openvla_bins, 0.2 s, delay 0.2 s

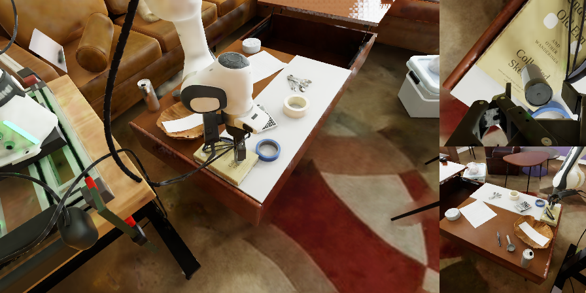R 66 15 755, 9 61 79, -8 -78 61, 67. Camera 699, -9 -61 -79

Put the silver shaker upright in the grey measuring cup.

128 128 128 128 128 128 186
